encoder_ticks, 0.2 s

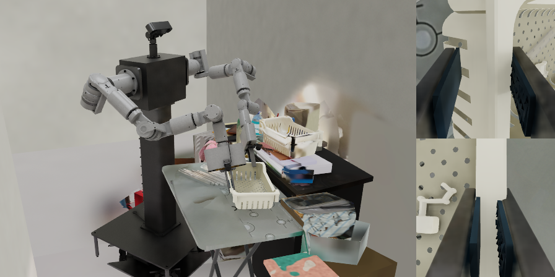R joints -33 92 59 -59 1 94 77, 630 -263 95, 42 -26 -87, -76 -63 -17, 7. L joints -15 100 61 -64 5 -5 126, 604 -31 109, 49 -50 -72, 46 -55 69, 28. Camera 1381 -1537 856, -53 78 -34, 83 56 0
1674,3092,2714,1381,2060,3120,2922,7,1879,3183,2745,1325,2104,1992,3480,28

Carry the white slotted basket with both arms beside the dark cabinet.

1682,3096,2717,1405,2064,3093,2902,3,1872,3184,2753,1314,2093,2000,3467,22
